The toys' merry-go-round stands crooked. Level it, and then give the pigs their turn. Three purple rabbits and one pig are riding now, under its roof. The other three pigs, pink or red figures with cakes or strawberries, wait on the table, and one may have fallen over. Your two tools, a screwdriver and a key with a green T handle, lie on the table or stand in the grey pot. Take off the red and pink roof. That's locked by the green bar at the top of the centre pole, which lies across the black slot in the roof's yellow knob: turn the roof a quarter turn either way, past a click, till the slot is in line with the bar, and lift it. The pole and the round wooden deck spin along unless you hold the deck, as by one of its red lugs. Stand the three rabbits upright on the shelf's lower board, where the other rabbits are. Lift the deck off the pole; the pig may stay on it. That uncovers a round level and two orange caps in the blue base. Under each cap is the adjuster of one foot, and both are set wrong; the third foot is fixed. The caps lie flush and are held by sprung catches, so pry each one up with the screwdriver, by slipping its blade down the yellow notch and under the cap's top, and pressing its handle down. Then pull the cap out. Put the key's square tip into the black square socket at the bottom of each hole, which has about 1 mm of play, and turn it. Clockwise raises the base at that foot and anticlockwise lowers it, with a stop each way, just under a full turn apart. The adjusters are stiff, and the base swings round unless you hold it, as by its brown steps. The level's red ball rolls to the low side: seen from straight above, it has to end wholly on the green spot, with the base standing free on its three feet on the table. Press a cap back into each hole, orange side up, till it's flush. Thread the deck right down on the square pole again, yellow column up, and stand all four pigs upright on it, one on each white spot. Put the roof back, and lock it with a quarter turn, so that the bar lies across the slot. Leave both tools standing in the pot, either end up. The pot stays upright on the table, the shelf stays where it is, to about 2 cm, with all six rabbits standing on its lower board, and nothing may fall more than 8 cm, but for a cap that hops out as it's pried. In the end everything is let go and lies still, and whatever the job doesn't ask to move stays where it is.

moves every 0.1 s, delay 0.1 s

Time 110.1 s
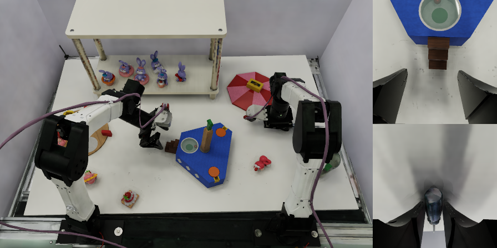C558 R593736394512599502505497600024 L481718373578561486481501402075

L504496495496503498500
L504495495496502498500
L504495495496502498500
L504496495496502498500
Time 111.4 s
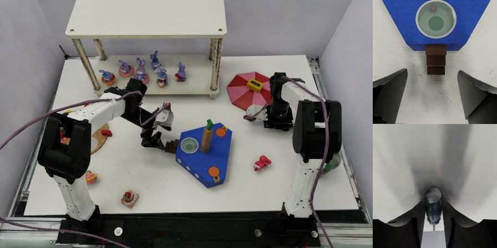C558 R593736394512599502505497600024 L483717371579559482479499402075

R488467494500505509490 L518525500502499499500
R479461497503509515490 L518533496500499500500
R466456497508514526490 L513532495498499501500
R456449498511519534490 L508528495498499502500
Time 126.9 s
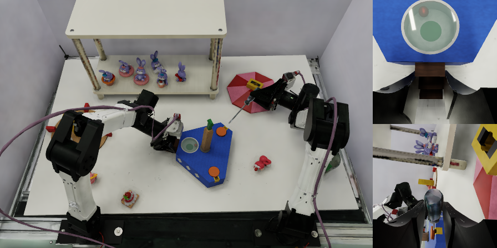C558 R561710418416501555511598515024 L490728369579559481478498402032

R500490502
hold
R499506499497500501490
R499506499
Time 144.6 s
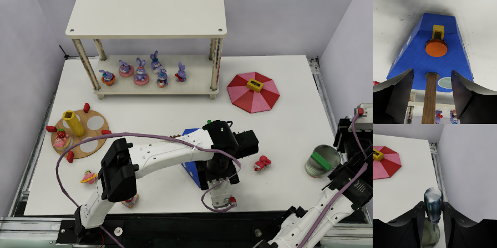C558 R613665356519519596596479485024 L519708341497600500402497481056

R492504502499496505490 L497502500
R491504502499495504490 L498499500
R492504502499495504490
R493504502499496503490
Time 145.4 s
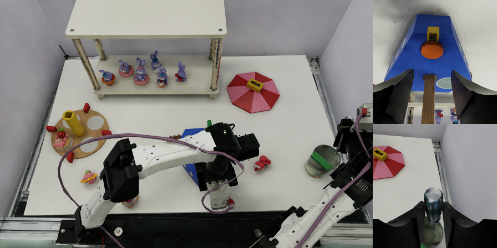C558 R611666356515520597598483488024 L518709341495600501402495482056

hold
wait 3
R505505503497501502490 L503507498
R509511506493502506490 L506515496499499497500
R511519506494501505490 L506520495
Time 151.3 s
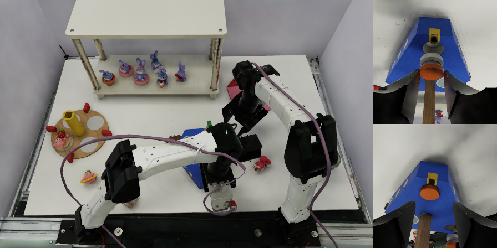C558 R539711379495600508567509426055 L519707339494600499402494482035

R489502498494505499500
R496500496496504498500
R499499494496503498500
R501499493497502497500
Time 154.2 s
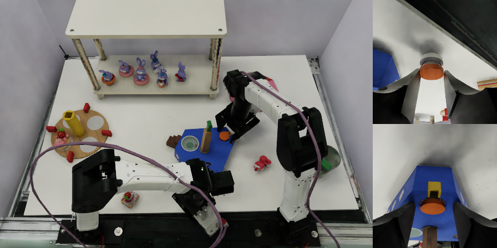C558 R537721376496600501564503423055 L498726323497600500424498435035

R497507497 L499504499
R497507497 L499502499
R496507497500500502469
R496507497500500502469
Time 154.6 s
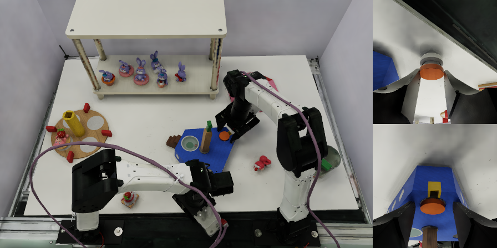C558 R537721377496600502564505423048 L499727323497600501424498435035

R498507496499500501477 L498501499
R498507496499500501490 L498500499
R498506496499500501490
R498506496499500501490 L501498500
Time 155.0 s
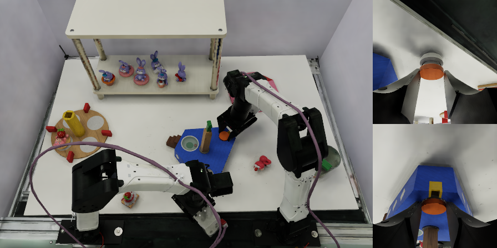C558 R537721377495600503564505423035 L498727323497600500424498435035

R498507496 L501498500
R498507496 L501498500
R500500493497500500490 L501498500500500499521
R501493490496500500490 L500498499500500499521
R501487490496500500490 L496485498499501501521
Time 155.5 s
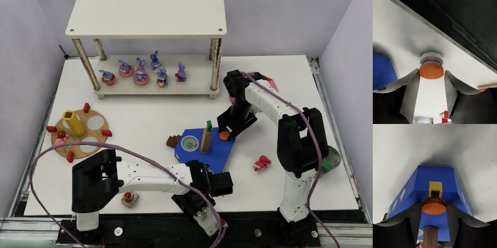C558 R537721377495600503564505423035 L498727323497600500424498435054

R501480491496500500490 L491473497498501503500
R502472492497500500490 L490461497496501500505
R501466494 L493453499494501496500
R500470497499500501490 L490453510488499488506
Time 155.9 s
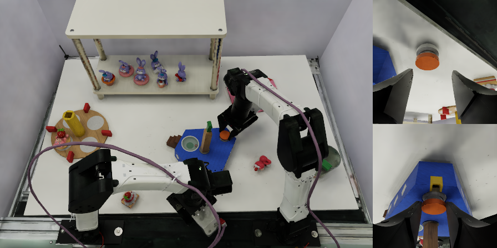C558 R537717376496600501563503423035 L496720322497600499424497435060

R499473500501500502490 L486455522484497482500
R499479500 L487462543480494477508
R499485499 L493469554479493474505
R500488498 L498478559478494471508
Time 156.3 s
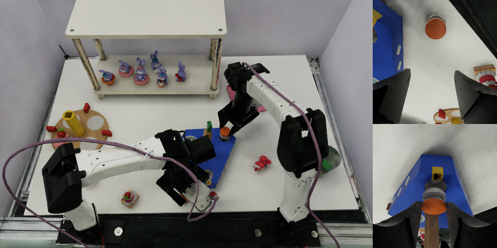C558 R537713376496600501563503423035 L491709335518597485433501426069

R499489499 L502481562478494468505
R499489500 L501489562479494466505
R499489501 L499495563480493466500
R499489501 L498505558482494468500
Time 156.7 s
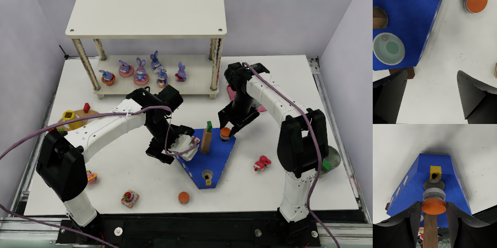C558 R537712376496600500563503423035 L486706358548584475448504415075

R499491501 L500510554484494469500
R500493500 L505517540486496474500
R500495499 L508521529487497479500
R500497499 L510518517490499484500
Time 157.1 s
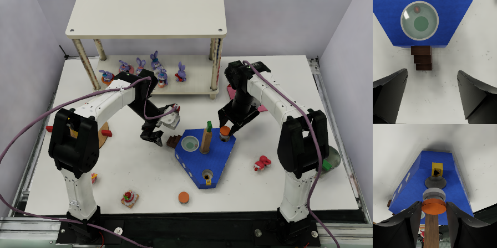C558 R537711376495600501563504423035 L483714373566568469458500409075

L509513513494499488500
L508505510497500491500
L507499509499500492500
L506498507499500493500
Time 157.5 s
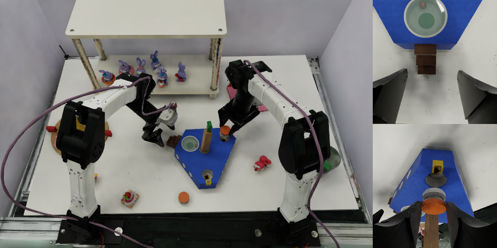C558 R537710376494600502563505423035 L484718374570563466458498409075

L506498506499500494500
L505499506499500495500
L505499506499500495500
L504499505499500496500
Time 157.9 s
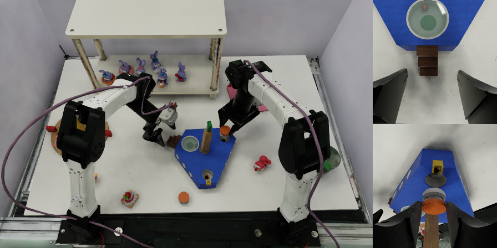C558 R537710376494600502563505423035 L485718375571561466458499409075

L502499502499500497500
hold
hold
hold
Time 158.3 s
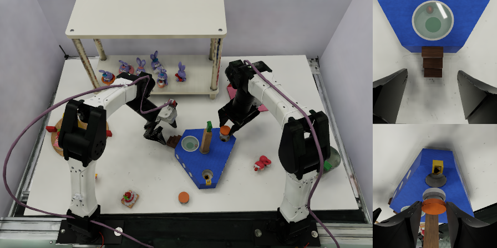C558 R537710376494600502563505423035 L486718376573559466458500409075

hold
hold
hold
hold
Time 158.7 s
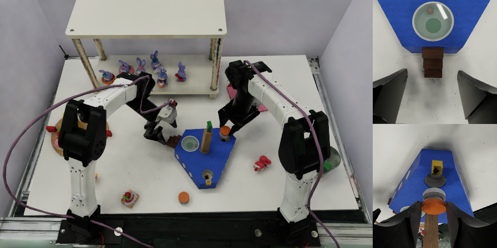C558 R537710376494600502563505423035 L486717376573559466458500409075

hold
hold
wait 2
R514498500499498499490 L505509502
R528496500498495499490 L511518504502499500500
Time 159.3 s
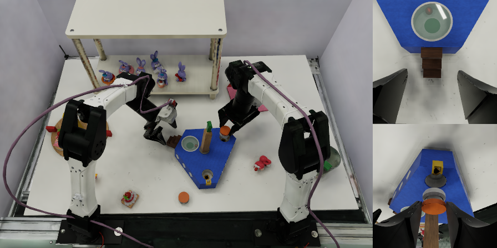C558 R537710376494600502564505423035 L486717375573559465458499409075

R548496503499495499490 L515526501
R564497505500495498490 L517532497500500500500
R563511509501497498490 L515531490
R555523514503497498490 L512527489497501501500
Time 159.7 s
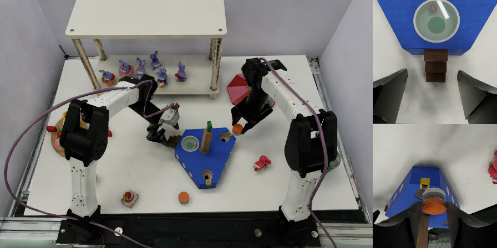C558 R553711378495600501563504422035 L489723376573559466458500409075

R538535516503497499490 L507519491
R525541517503497499490 L505512495
R513540514501497499490 L504510496
R507541510 L503509495
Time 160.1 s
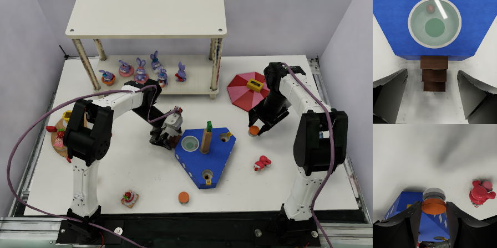C558 R564720381495600502563505422035 L490726375573559466458500409075

R504534505499499499490 L503509494
R503527503 L503509494
R502520501499499499490 L503508494498500501460
R502518500498499499490 L502505496499500501460
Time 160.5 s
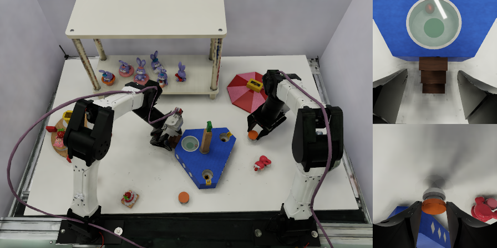C558 R564728381495600502563505423035 L490727374573559465458498409064

R502514500497499499490 L501502499500500500460
R502512499497499499490 L500500501500500500483
R502509499 L499499501500500500488
R502508500 L499499501500500500488
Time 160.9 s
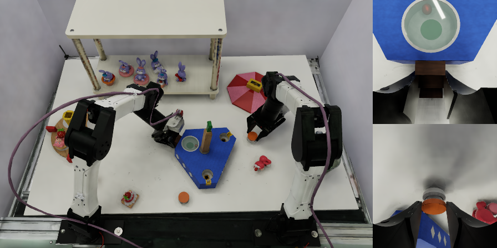C558 R564729381495600501564504423035 L491728373573559465458498409032

R502508499 L499499501500500500488
R502507499
R502507499498500499522
R502504500499500499522
R502502500500500499519
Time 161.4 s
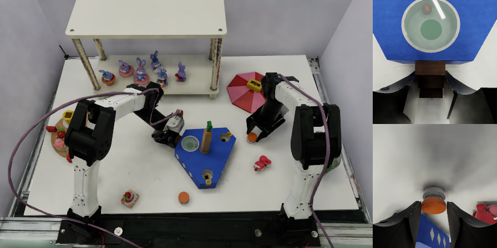C558 R564731381495600499564503423055 L491728373573559465458498409032

hold
hold
hold
hold
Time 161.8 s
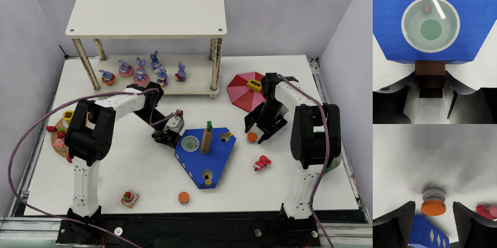C558 R565731381496600500564502423056 L491728373573559465458498409032

R501486495498499499500
R502473490496498499500
R506464488497493498500
R509457491500487498500
R519456484502475495500
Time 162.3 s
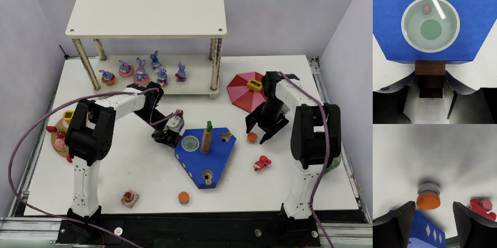C558 R566727379497600495568498426056 L491728373573559464457498410032

R529455476503465494500
R537453467503457492500
R542453462502452491500
R543455457499450490496
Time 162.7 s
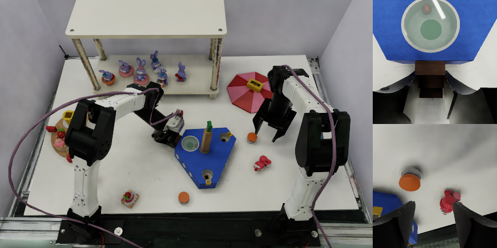C558 R574716373504600500588496453056 L491728373573559464457498410032

R542456456498449489500
R542457458498448489495
R541458460499447489500
R543464463499448489500
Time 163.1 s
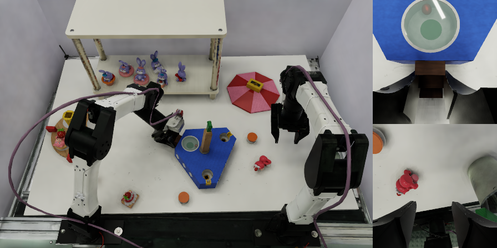C558 R586704362513599505599487497051 L491728373573559464457498410032

R543470467500449489500
R541482470499453489500
R538489473500457490500
R531496478500465492500
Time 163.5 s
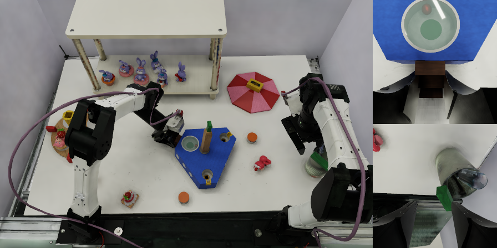C558 R598698350519598511590478538051 L491728373573559464457498410032

R526499484501471494500
R518500491502480496500
R512501494502487497500
R505499500503492499500
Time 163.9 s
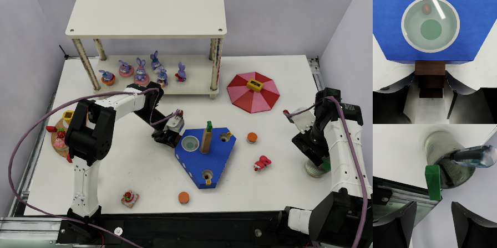C558 R605698343521597513579475556051 L491728373573559464457498410032

R501498503503495500500
R499497505504497500500
R498497505504498501500
R498497505504498501500
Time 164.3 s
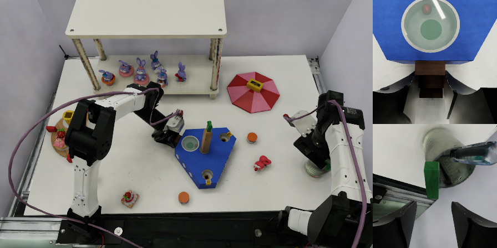C558 R606699343522597513577475559051 L491728373572559464457498410032

R498497504503499501500
R497498504503499501500
R498498503
R498499502
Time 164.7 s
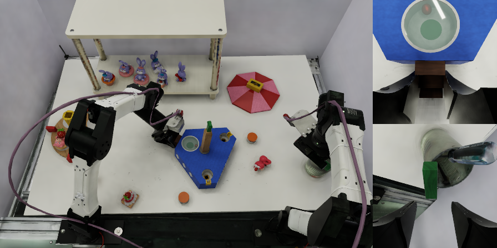C558 R606698344522596515576473559051 L491728373572559464457498410032

R499499502
R499500501
hold
hold
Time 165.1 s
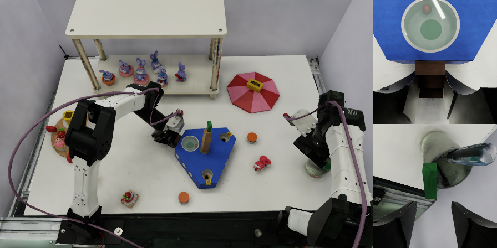C558 R605698344521596516576473559051 L491728373572559464457498410032

hold
R502510506502500499500
R505521511504499499500
R506531510503499499500
R507534508
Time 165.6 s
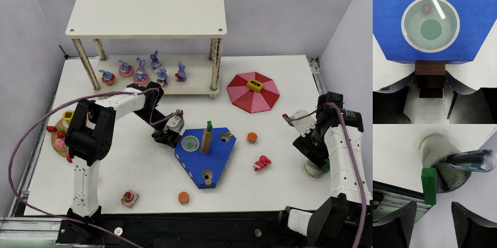C558 R606703345521596517576473559051 L491728373572559464457498410032

R506527504500500499500
R505523502499500500500
R503514501
R503510500
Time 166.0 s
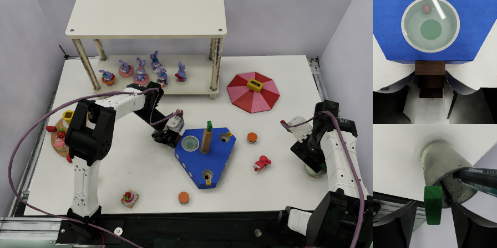C558 R607710345522596518575472559051 L491728373572559464457498410032

R501506500
R501505500
R500505499
R500505498
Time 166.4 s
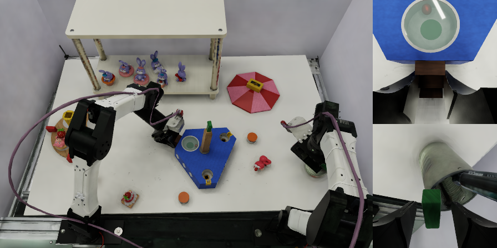C558 R607710346522596518575472559051 L491728373572559464457498410032

R500505498498501500460
R500504498498501500460
R500502499499500500468
R500501499500500500489
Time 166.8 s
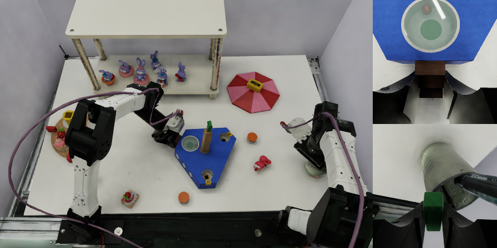C558 R607711346521596517575473560020 L491728373572559464457498410032

R500501499500500500489
R500501499500501500489
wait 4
R497492493497501501490
R493483487495501501490
R491473485495501501490
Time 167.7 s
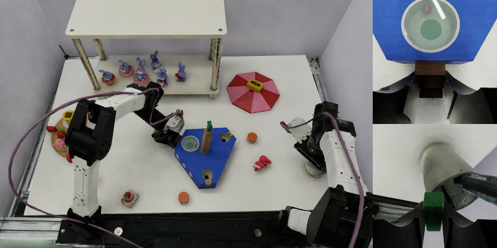C558 R607711345521596516576473560020 L491728373572559464457498410032

R490463486496501501490
R491451491
R492444492499500501490
R494438494
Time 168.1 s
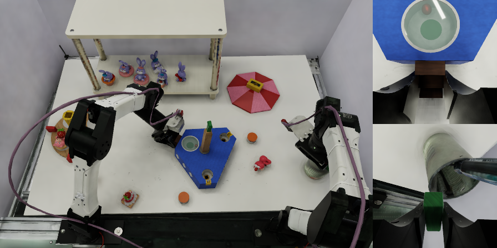C558 R606703343520597512576477560020 L491728373572559464457498410032

R495438494
R496446495498499500490
R496453496499499500490
R496465497500499500490
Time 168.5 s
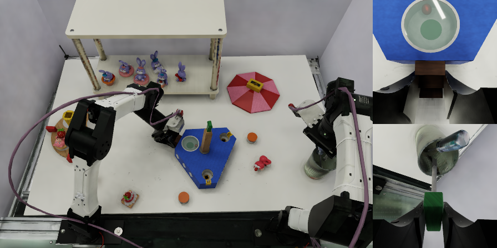C558 R606684344521597515576475559020 L491728373572559464457498410032

R497471500502499500490
R497481500
R497487500
R497490499
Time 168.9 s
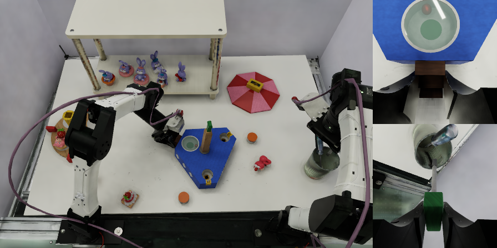C558 R606679345521597516576474559020 L491728373572559464457498410032

R497491499
R497490500
R498490500
R498492501
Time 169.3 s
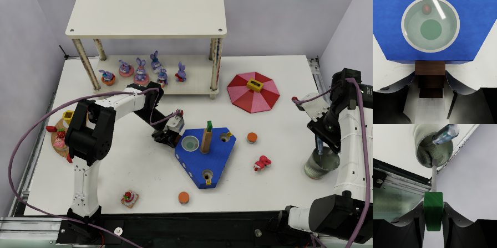C558 R606678344521597516576474559020 L491728373572559464457498410032

R498495500
R499498499
R499499500
hold
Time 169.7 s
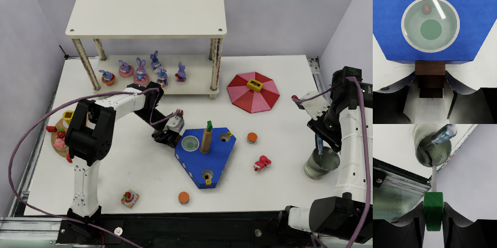C558 R605677344521596516576474560020 L491728373572559464457498410032

hold
hold
R485504505501510503490
R469507510503520507490
R445512520504527512490
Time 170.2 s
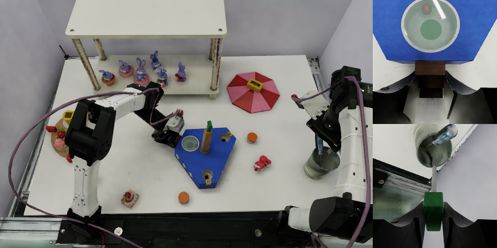C558 R602677346519597516579475556020 L491728373572559464457498410032

R431514527504533515490
R420515531504534517490
R416515533504535518490
R415514533504535517490
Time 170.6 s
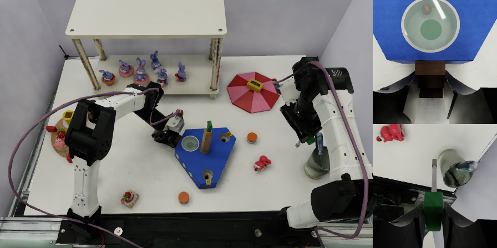C558 R579682356510598515592485536020 L491728373572559464457498410032

R415513534504535517490
R417512534505533516490
R419513533504531516490
R429511529504526514490
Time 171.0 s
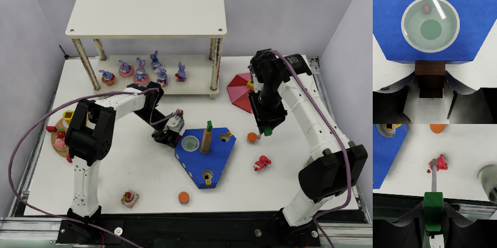C558 R554686365501599515599498510020 L491728373572559464457498410032

R437509526503522513490
R454511522501515511490
R466514519499510511490
R483517514497506508490
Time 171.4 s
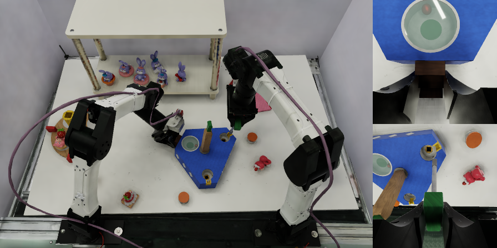C558 R537690371493599516600508495020 L491728373572559464457498410032

R494518511496503506490
R500513508498502504490
R502510505
R503508503
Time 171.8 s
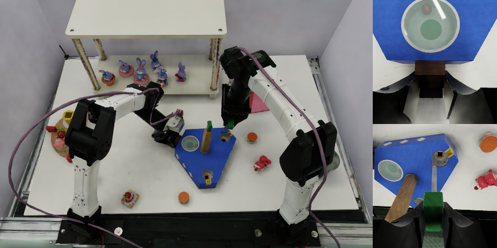C558 R535693373489598514599512492020 L491728373572559464457498410032

R503507502
R503506502
R504505501
R503502501
